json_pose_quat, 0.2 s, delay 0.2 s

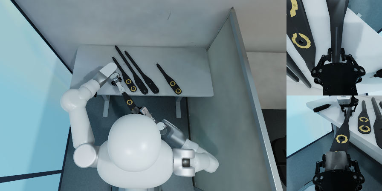R 343 30 23, 57 72 -40, 78 -62 -1, 58. L 574 198 17, 13 -4 -99, -57 81 -11, 24. Camera -4 -19 1202, 38 0 -93, 5 -100 2
{"right": {"position": [0.343, 0.030, 0.023], "rotation": [0.241, -0.753, -0.362, -0.494], "gripper": 0.058}, "left": {"position": [0.574, 0.198, 0.017], "rotation": [0.057, -0.302, 0.951, -0.039], "gripper": 0.024}}

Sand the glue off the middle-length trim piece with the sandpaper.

{"right": {"position": [0.380, 0.040, 0.020], "rotation": [0.235, -0.756, -0.362, -0.492], "gripper": 0.040}, "left": {"position": [0.574, 0.199, 0.017], "gripper": 0.011}}
